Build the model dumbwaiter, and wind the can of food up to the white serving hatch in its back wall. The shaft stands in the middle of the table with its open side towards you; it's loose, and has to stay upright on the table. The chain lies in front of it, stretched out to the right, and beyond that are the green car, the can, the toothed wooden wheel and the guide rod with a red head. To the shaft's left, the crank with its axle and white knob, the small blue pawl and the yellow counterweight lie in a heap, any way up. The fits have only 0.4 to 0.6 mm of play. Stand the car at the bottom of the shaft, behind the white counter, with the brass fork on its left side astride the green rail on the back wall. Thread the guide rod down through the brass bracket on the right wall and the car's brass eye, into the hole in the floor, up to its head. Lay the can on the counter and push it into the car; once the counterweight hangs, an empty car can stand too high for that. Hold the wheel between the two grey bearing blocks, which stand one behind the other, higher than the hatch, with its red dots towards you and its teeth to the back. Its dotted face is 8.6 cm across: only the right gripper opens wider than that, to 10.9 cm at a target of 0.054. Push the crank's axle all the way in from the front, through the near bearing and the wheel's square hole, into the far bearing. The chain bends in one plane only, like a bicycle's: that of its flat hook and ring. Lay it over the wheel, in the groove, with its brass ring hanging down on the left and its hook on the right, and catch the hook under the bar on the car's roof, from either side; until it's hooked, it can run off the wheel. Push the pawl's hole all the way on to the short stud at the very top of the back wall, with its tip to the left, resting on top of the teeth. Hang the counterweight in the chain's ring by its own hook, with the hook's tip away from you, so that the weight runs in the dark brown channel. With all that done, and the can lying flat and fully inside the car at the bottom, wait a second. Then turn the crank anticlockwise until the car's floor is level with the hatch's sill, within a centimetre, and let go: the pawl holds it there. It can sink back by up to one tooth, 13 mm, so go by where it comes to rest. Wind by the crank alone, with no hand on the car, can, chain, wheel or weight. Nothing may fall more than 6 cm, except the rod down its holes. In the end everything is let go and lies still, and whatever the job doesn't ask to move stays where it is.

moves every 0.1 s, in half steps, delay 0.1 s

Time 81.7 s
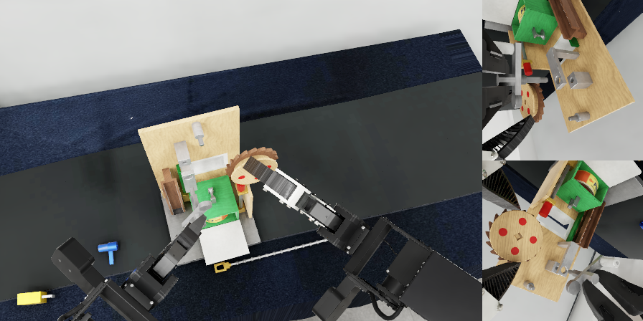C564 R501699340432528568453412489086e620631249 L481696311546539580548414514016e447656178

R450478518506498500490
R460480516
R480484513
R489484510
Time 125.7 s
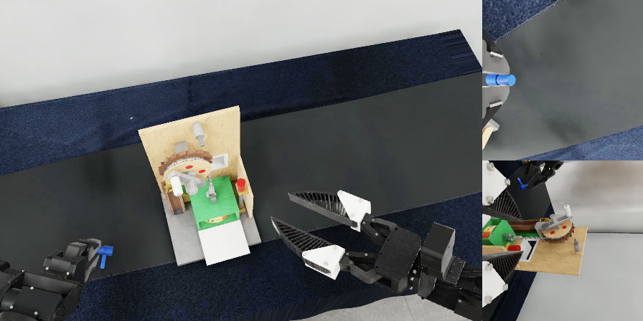C564 R515698319418528551553500585049e631619244 L428741310506578563532439573014e435655194

L533494453534538565490
L530494456530534568490
L529496454527530571490
L530494456524526573490
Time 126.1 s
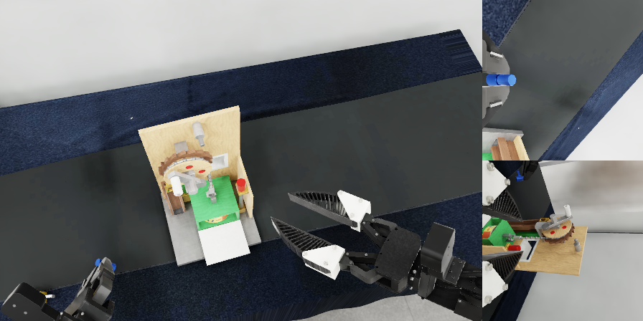C564 R515698319418528551553500585049e631619244 L431738302487558580577455545014e438654180

L529502454522522574490
L525516459517516569490
L519534461512510563490
L507536481505506535490
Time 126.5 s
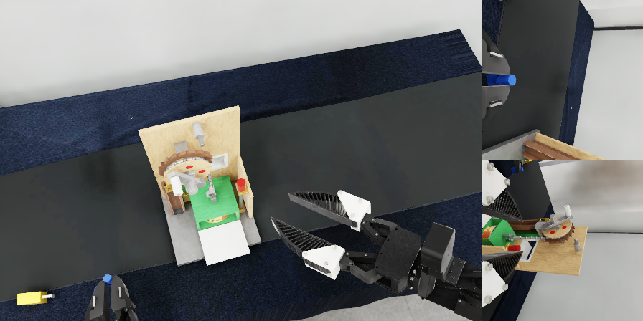C564 R515698319418528551553500585049e631619244 L437739294473534590595496530014e447656181

L500540494498502508490
L491516504
L495504505
L495498503
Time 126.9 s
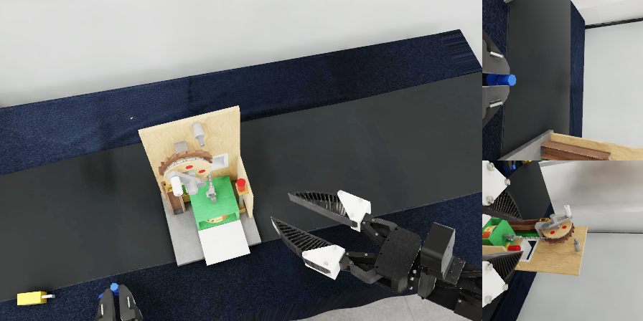C564 R515698319418528551553500585049e631619244 L437744293473534590596500529014e451658187

L495498503
L495498503
L495498503
L496498501
hold
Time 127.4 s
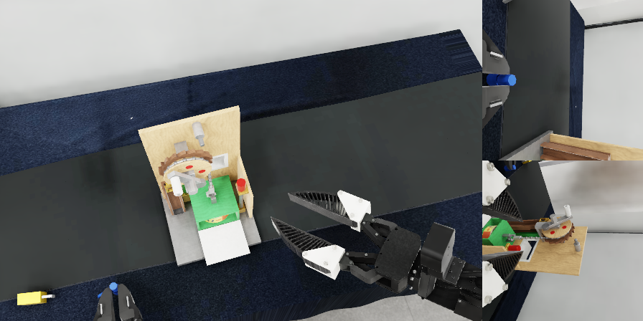C564 R515698319418528551553500585049e631619244 L437744293472534590596500529014e451658188

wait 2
L500506500
L500512500
L500516500498498499490
L498514499
L500510500
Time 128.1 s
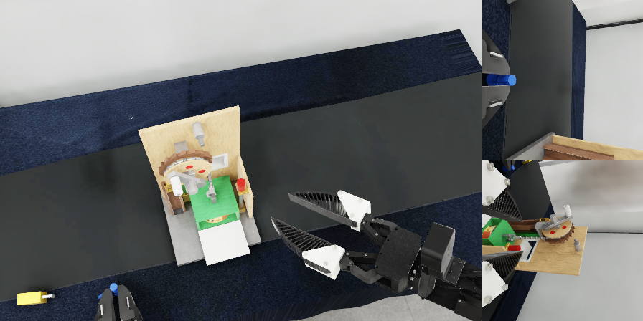C564 R515698319418528550553500585049e631619244 L437746293472534590595500530014e452659191

L500510500e495500519
L500506500e493500513
L506502502
L504500501
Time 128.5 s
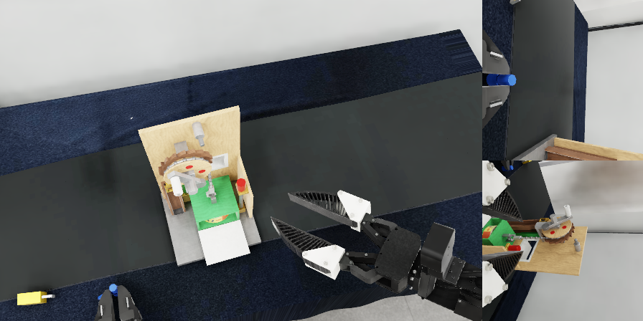C564 R515698319418528550553500585049e631619244 L436747293471534589595499531014e453659194

hold
hold
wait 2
L501502498499500502514
L501502498499500502514
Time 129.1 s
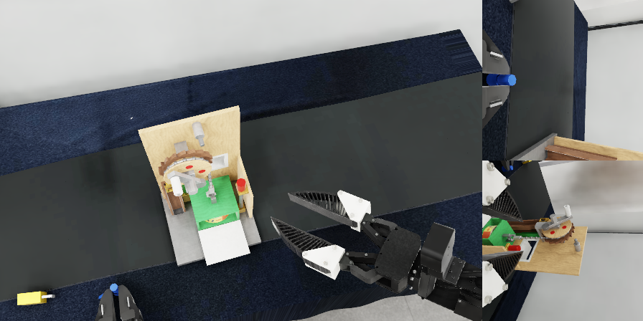C564 R515698319418528550553500585049e631619244 L436747293472534589595500530015e452659194

L502500501500500500511
L501498502500500500505
hold
hold
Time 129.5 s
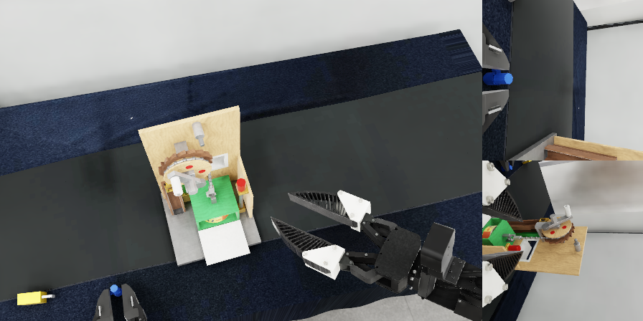C564 R515698319418528550553500585049e631619244 L437747294471534590595500530026e452659193

L501502496
L504498485
L507492473
L515484459494500492500
L520476449487500486500
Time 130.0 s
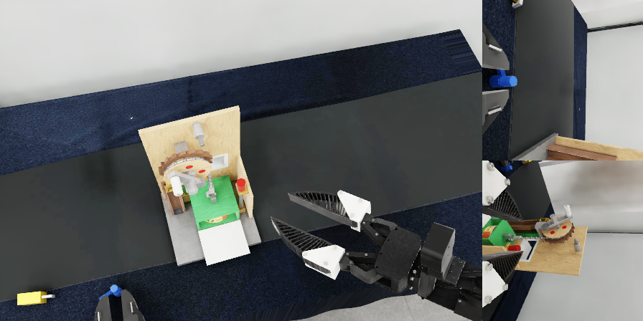C564 R515698319418528550553500585049e631619244 L437746288471537588595500531026e448657186

L509476475472494472500e414460409
L510482501472496472500
L515464529467498462500
L506482524444486452500
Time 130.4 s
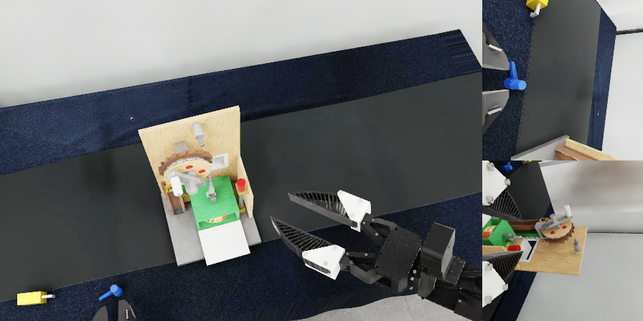C564 R515698319418528550553500585049e631619244 L438745284477559578593490535026e435652175

L491460543441482451500
L493454556442480454500
L482460551440476461500e499518634
L482466551436472467500e522516667
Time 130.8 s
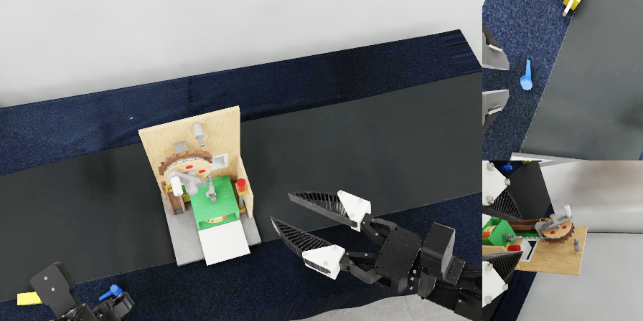C564 R515698319418528550553500585049e631619244 L438742287495593537580482557026e425650188

L481472549434470468500
L482476543448476476500
L487480534460482485500
L494492515479492492500
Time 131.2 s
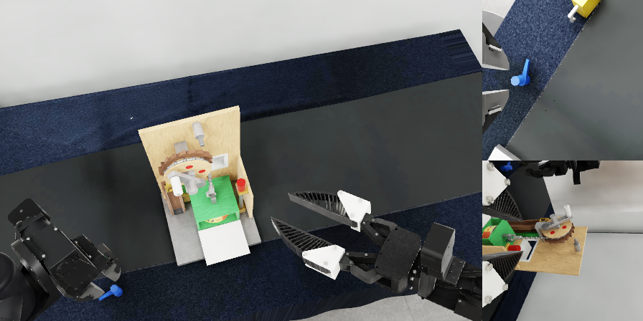C564 R515698319418528550553500585049e631619244 L435738293513599491564499576026e429648221

L499494512
hold
hold
hold
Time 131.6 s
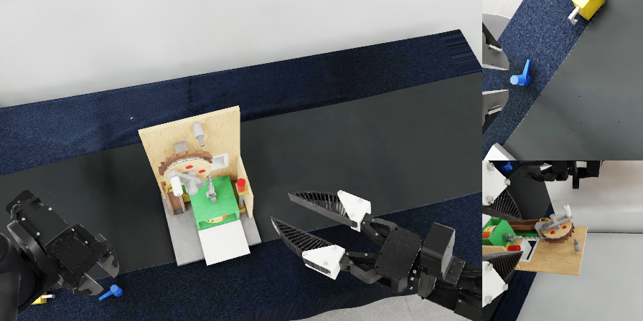C564 R515698319418528550553500585049e631619244 L435738294514598489564499577026e430645228

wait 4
L502516499498496499500
L503530497496492499500
L503526495496494499500
L503520495
L503520497
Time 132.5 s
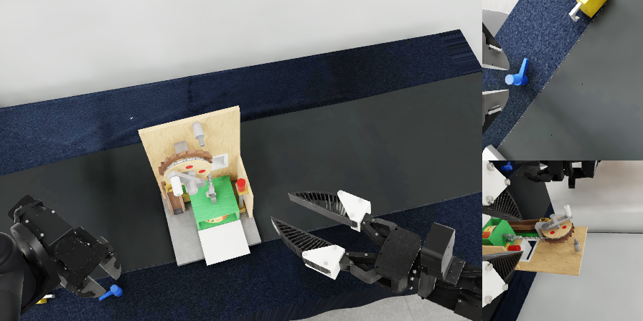C564 R515698319418528550553500585049e631619244 L435742294515598489561499579026e430644230

L503518497
L502514499
L502514499
L503516497
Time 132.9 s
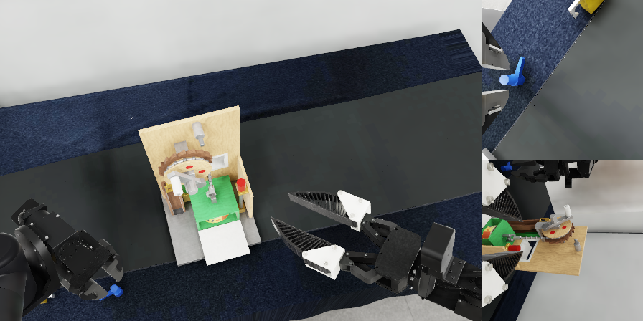C564 R515698319418528550553500585049e631619244 L436746294516598489561499579026e430644231

L503510497
L502508499
L502510499
L502508499
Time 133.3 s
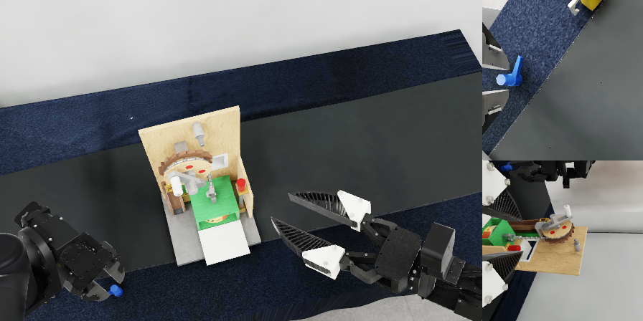C564 R515698319418528550553500585049e631619244 L436747293516598489561499579026e431643232

L502504499
Le492498498
Le492498498
L496500499
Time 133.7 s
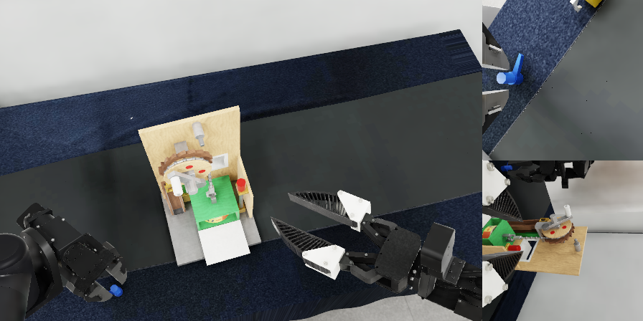C564 R515698319418528550553500585049e631619244 L436748293516598488561500579026e430643233

hold
hold
hold
hold
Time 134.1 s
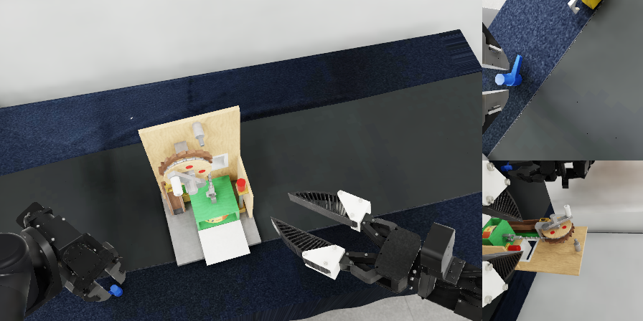C564 R515698319418528550553500585049e631619244 L436748293515598488561500579026e430643233

hold
hold
L498500499500498500474
L498500499500498500474
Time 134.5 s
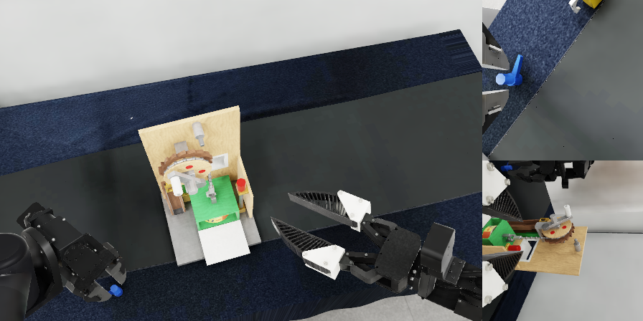C564 R515698319418528550553500585049e631619244 L436748294515598488561500579018e430643233

L501502498500500500482
L501502498500500500487
L501502498500498500487
L501502498500500500487
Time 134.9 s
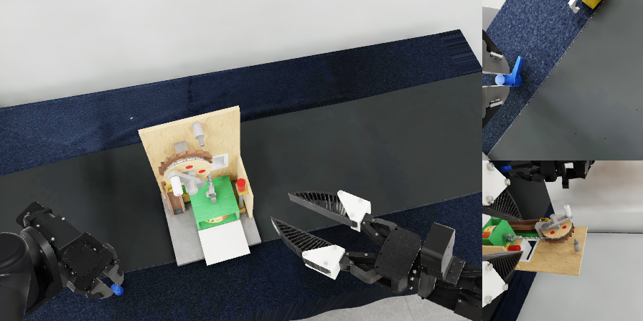C564 R515698319418528550553500585049e631619244 L436748294515598489561500579014e430643232

hold
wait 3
L499490498
L499478498
L505460505
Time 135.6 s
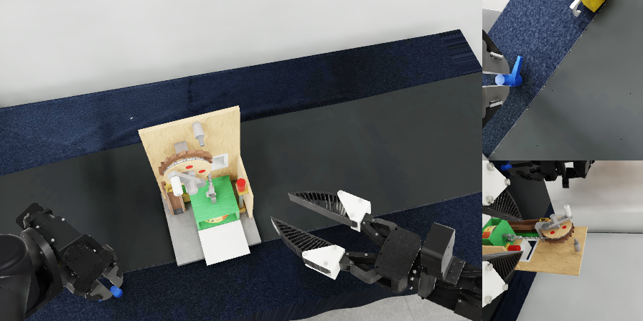C564 R515698319418528550553500585049e631619244 L436747292515598488561501579014e430644230

L508448508506500500490
L540426513535512509490
L570408510557522517490
L602390504573532528490e501538318
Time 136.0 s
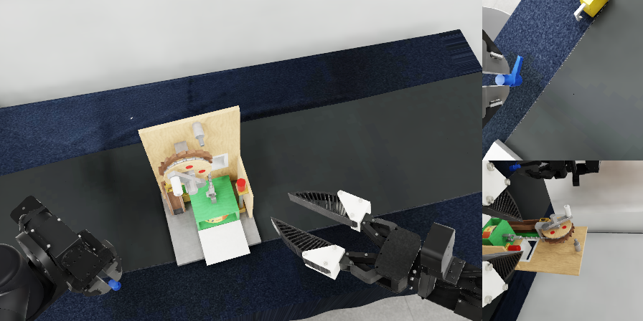C564 R515698319418528550553500585049e631619244 L439736294510600499564494576014e429649217

L617376502582536534490e505520325
L631368499582540540490e520508348
L636374495576538541490e530500380
L623384506569530543490
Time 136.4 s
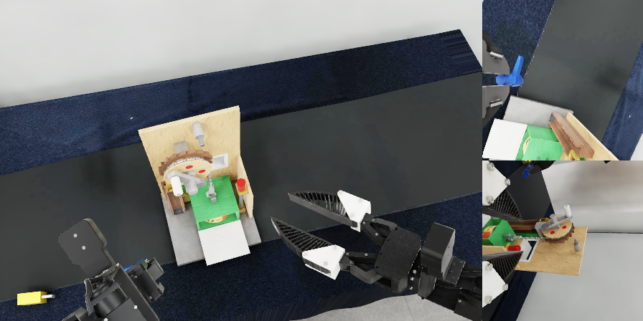C564 R515698319418528550553500585049e631619244 L460711296486581557586482547014e432653188

L614392516564524546490
L604396546560520547490
L592406568554516547490
L563418599546510543490
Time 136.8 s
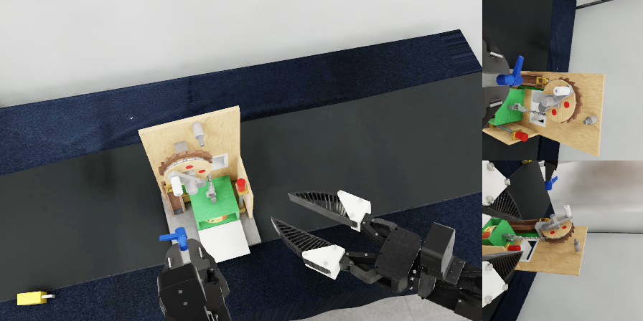C564 R515698319418528550553500585049e631619244 L477692303474546585595496531014e439655183

L546430616539506539490
L522458603526502526490
L509486583513500512490
L497500557505498505490
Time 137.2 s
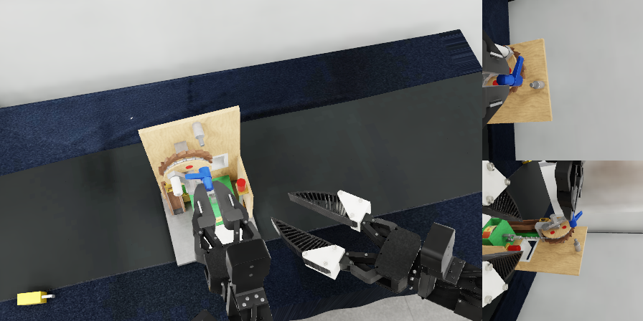C564 R515698319418528550553500585049e631619244 L485682325470518594595513528014e448658200

L495498542
L496496524
L497494510e492498514
L499494504e489498510
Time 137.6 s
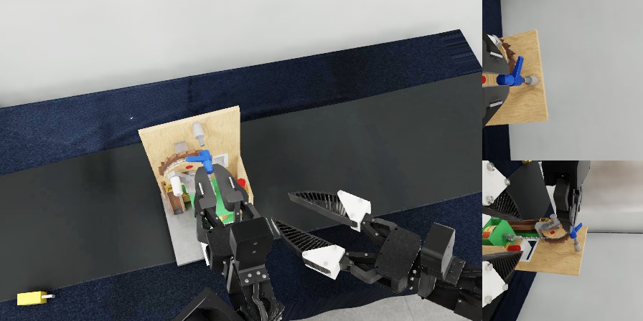C564 R515698319418528550553500585049e631619244 L485682330469517594595513529014e450658205

L499492504
L499494504
L497494503
L497494503
L499496502
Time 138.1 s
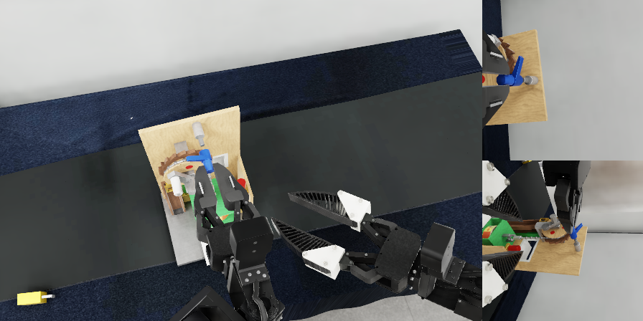C564 R515698319418528550553500585049e631619244 L485682330469517594595513529014e449658206

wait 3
L497500503
L496500507498502499490
L496500509
L496498509
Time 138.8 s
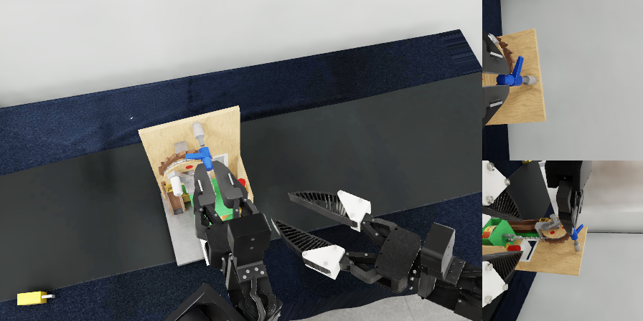C564 R515698319418528550553500585049e631619244 L484682331470517594595513528014e448658207

L498500508e487494519
L498502506e484494521
L500500506
L500500506
